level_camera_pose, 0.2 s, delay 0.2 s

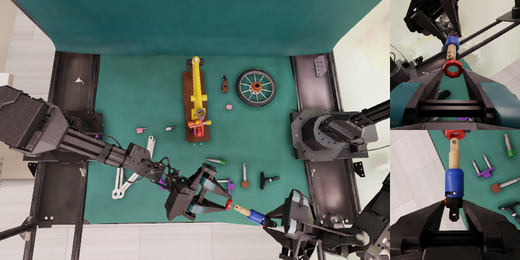R 205 567 -123, -53 85 -3, 38 27 89, 25. L 93 576 -72, 92 6 -40, -39 35 -85, 30. Camera 793, 2 97 22, 100 -2 0
R551642219447585497538527589025 L523644232592506460461535415030

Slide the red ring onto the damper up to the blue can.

R551642219447585497538527589000 L524643232592504460461535415000
